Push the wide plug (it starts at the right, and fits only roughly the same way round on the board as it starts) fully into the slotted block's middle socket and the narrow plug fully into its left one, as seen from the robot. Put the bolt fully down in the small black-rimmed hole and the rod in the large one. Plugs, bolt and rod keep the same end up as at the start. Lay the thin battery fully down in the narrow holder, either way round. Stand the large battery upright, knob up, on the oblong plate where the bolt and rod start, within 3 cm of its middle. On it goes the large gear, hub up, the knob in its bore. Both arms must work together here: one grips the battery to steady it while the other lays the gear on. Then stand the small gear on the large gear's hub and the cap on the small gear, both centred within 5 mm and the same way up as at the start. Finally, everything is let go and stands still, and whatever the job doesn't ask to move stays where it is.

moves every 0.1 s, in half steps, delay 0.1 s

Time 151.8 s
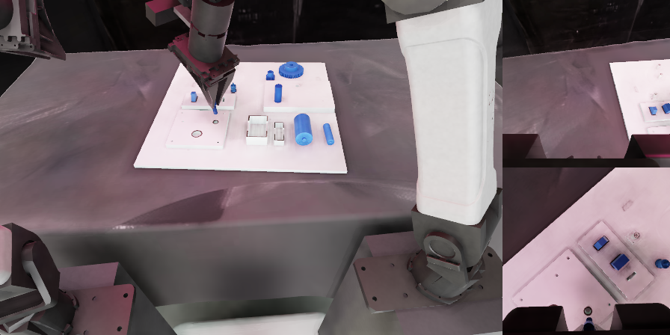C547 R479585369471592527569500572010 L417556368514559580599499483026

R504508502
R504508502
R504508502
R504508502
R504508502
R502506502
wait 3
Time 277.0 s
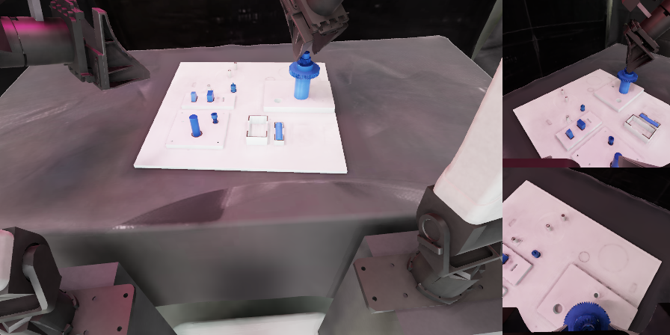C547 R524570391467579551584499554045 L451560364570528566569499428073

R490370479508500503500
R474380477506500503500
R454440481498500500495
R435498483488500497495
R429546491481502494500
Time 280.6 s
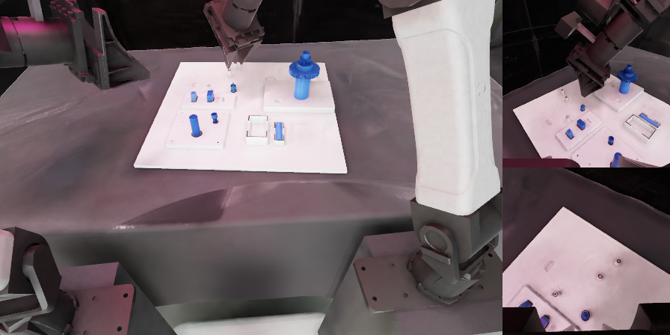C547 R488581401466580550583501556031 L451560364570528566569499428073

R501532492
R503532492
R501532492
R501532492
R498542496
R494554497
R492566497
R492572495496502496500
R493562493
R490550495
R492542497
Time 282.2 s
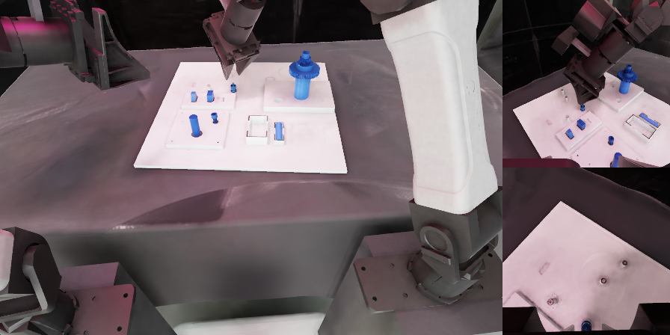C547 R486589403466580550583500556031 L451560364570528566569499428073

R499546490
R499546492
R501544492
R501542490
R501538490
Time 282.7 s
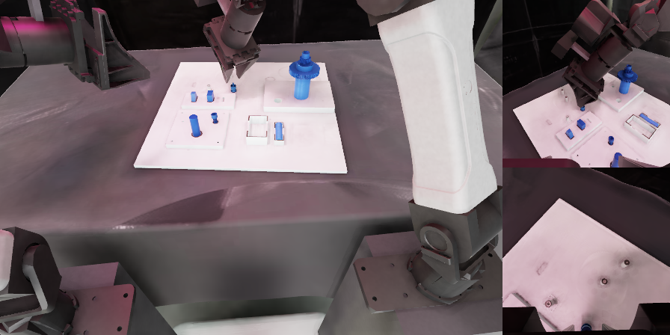C547 R486591403466580550583500556031 L451560364570528566569499428073

R501536490
R501534490
R501534490494502497500
R503534490494502497500
R501534490494502497500
R501530490
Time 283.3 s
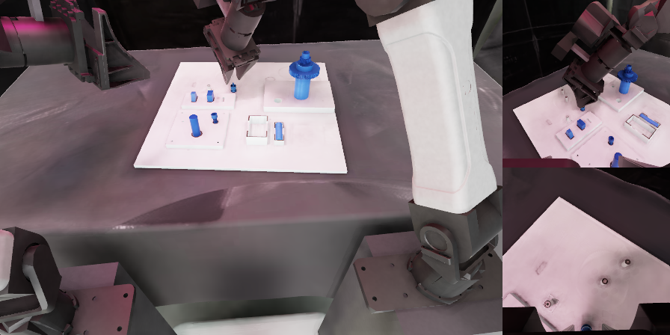C547 R486592403467580550583500556031 L451560364570528566569499428073

R501530490
R501528490
R501528490
R501528490
R501528490
R501528490
R501522492
R501512494
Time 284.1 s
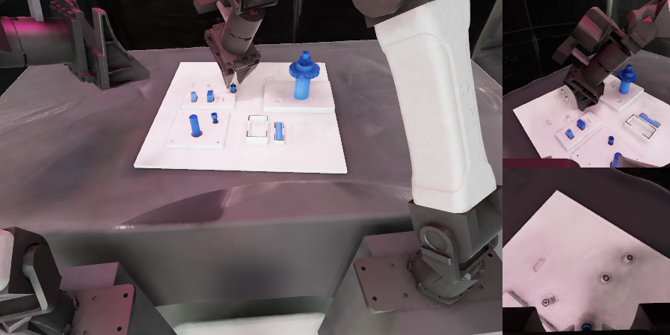C547 R486594402468581549583500555031 L451560364570528566569499428073

hold
hold
hold
R498500500502500500470
R498502500502500500470
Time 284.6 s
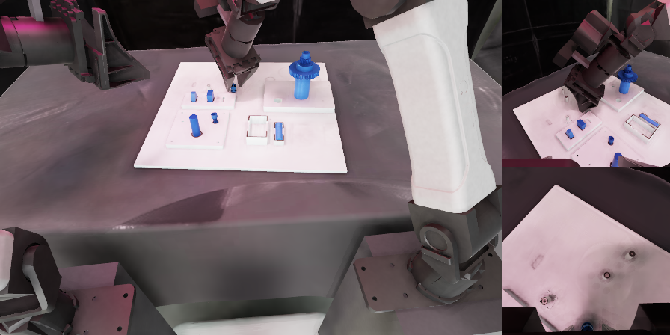C547 R487596402468582548583500555024 L451560364570528566569499428073

R498500500502500502484
R498498500502500502491
R500498498500500500491
R500498496500500500491
hold
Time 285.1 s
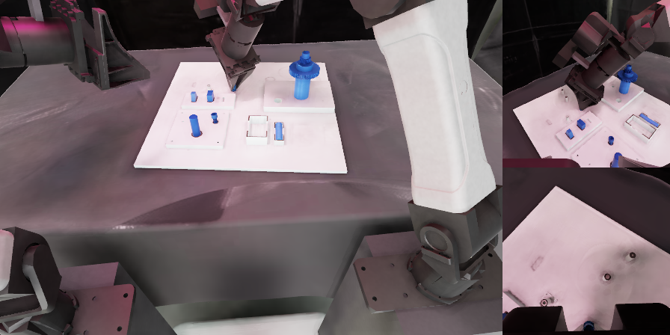C547 R486596402468581549584500555010 L451560364570528566569499428073

hold
R500498496
R500498496
R502498496
R502498496
R500498496
R502498496
R500498496
R502470498502500502491
R502442498
R502396500506500505491
R502348500509500507491
R500352504509500507491
R502326500509500507491
R509318493502500502491
R514360483
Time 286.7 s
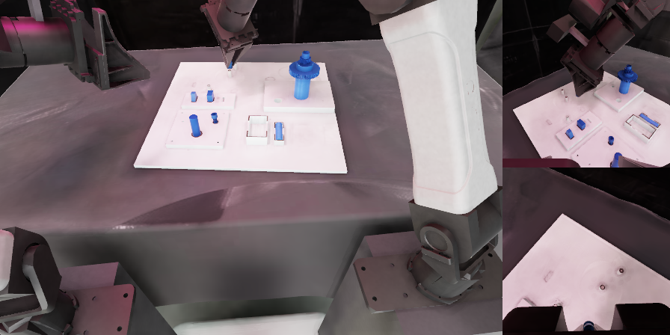C547 R485579404466578552584500555010 L451560364570528566569499428073

R537370468494500497491
R564396444487500491491
R589416431487498491491
R601414434
R609420435504498500491
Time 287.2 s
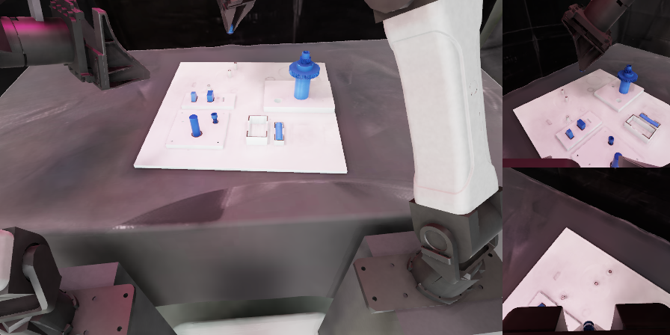C547 R489561401467579551584500554010 L451560364570528566569499428073

R584440448
R571454453506494503491
R567464457508492505491
R578466450508490505491
R564454468513492507491
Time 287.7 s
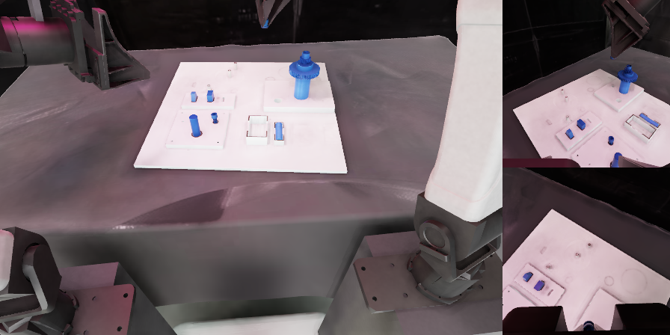C547 R508557390471582550585499552010 L451560364570528566569499428073

R559442476519492508491
R557446474521490510491
R568454463517490508491
R557456474515492508491
R541478492514490505491
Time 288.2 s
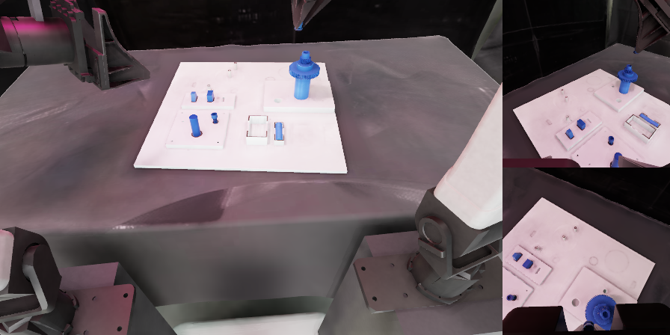C547 R521554384470579553586498552010 L451560364570528566569499428073

R524500502512488505491
R518510502508490505491
R509508507506492505491
R498494516510492505491
R492494521510492505491
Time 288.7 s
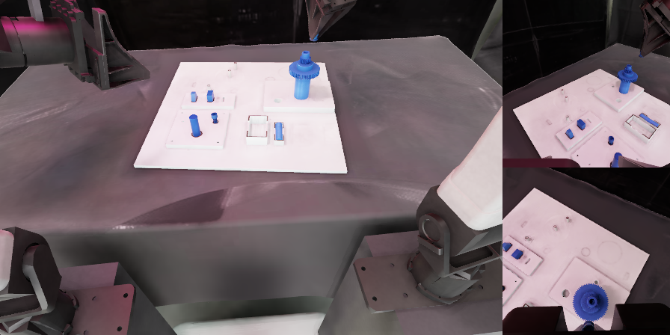C547 R526559384469579553585498553010 L451560364570528566569499428073

R494502518508492503491
R494508516504494502491
R497510512502494502491
R497508510500494502491
R497506508500494502491
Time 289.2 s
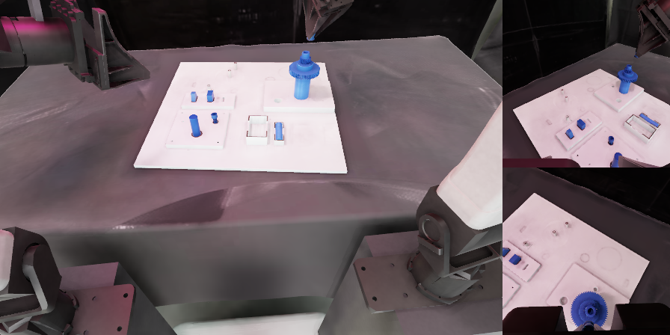C547 R525560386468577555585498553010 L451560364570528566569499428073

R497506506500494502491
R497504506
R498504504500494502491
R498506504
R498504504
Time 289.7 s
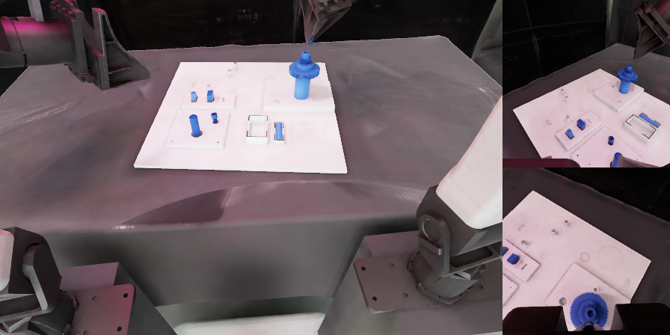C547 R525562387468578554585498553010 L451560364570528566569499428073

hold
R498498502500494502491
R498498502502494502491
R498496502502494502491
R498496502502494502491
R498496502502494502491
R498496502502494502491
R498496502502494502491
R500496502
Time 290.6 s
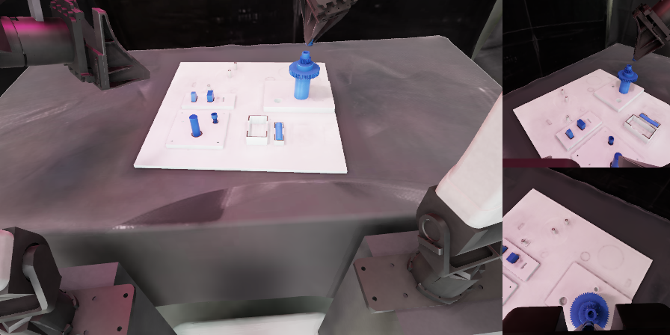C547 R525563387468579553584498554010 L451560364570528566569499428073

R500496502
R502498502
hold
R502498502
R504500504
R503504506
R503506506
R501510508498502500491
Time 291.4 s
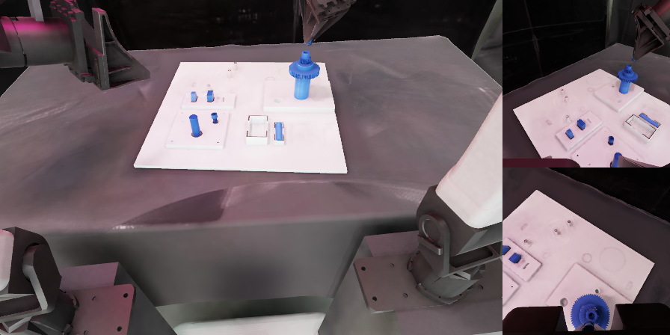C547 R525562387466578553583498556010 L451560364570528566569499428073

R501512506
R501512506
R501508508
R501508508
R503508508
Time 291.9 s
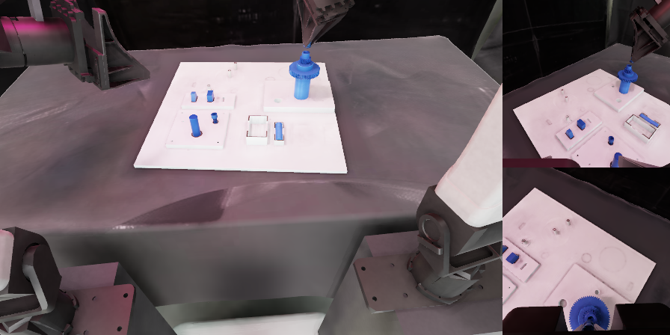C547 R524564388466578552583499556010 L451560364570528566569499428073

R503510508
R503512508498502500491
R503512506
R502510504
R502504504
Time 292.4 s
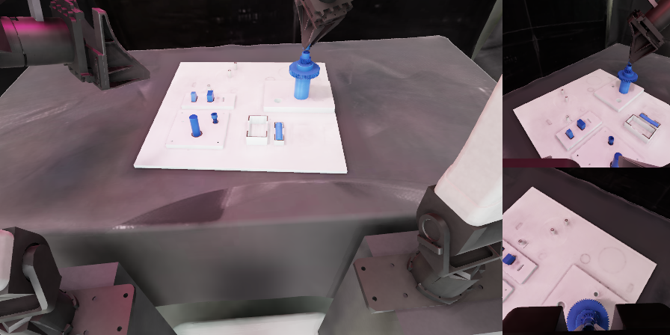C547 R524566389467579552583499555010 L451560364570528566569499428073

R502500502
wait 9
R500504502
R500506502498500500491
R500508502
R500508502496500500491
hold
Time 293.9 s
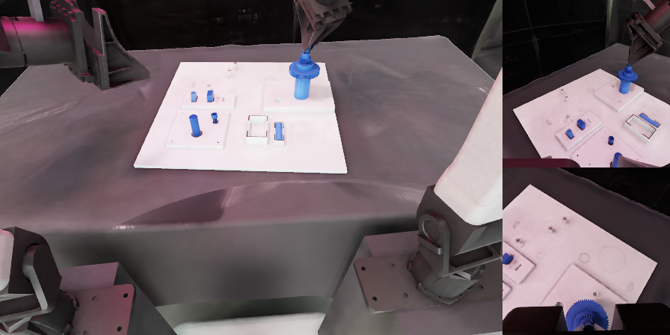C547 R525568390467579551584499555010 L451560364570528566569499428073

hold
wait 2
R500502500498500500527
R500502500498500500527
R500500498498500500524
R500494498
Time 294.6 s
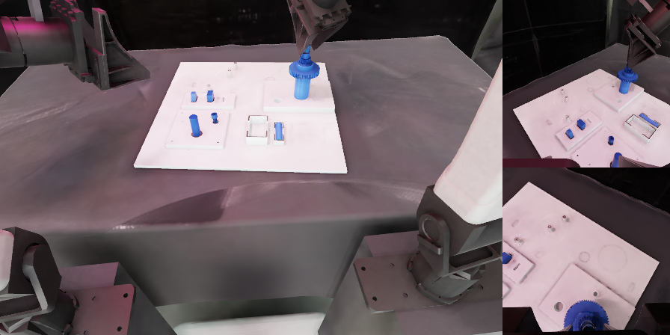C547 R525569390467580550584500555036 L451560364570528566569499428073

R500486498
R500486498
R500486498
R500486498
R500460496504500500500
R503434494508500501500
R503388488512500503500
R506358482514500503500
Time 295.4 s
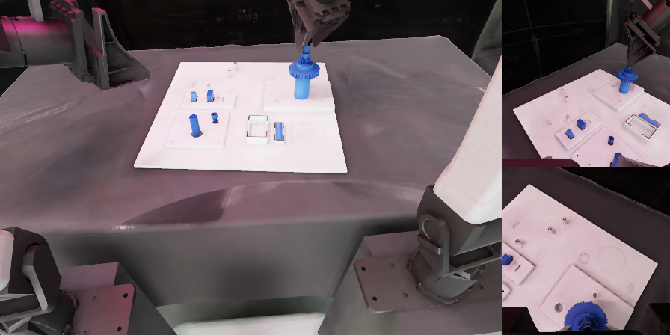C547 R524565391467579551584500555037 L451560364570528566569499428073

R515356451514504505500
R524368420514510505500
R535420391508516505500
R538464387504520504500
R540506385500522504500
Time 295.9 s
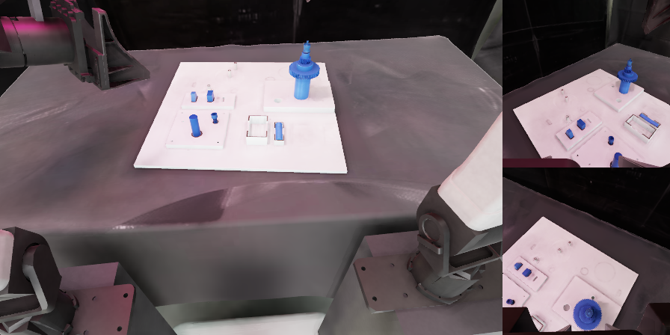C547 R526542384464571561585497553037 L451560364570528566569499428073

R531522417496520502500
R530518427500520502500
R527508434504520502500
R527506430506520503500
R522498440508518503500
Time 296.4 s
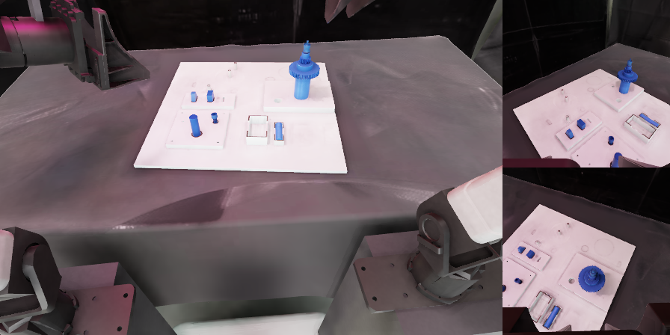C547 R532545366470571564590500543037 L451560364570528566569499428073

R517498451508516503500
R516504459504514500500
R516508465504512500500
R513508467502510500500
R513508469502510500500
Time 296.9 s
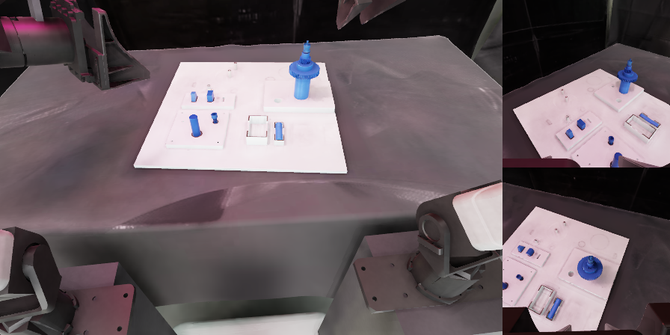C547 R535545360472568568593501538037 L451560364570528566569499428073

R511506471502508500500
R511508471502508498500
R511510469502508498500
R511508473500508498500
R510508477500506498500
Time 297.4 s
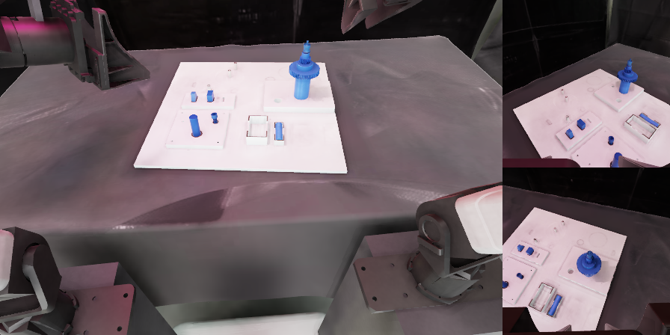C547 R535545357473567570594501535037 L451560364570528566569499428073

R510508483498506498500
R508510483
R508510483
R508510483
R508510483
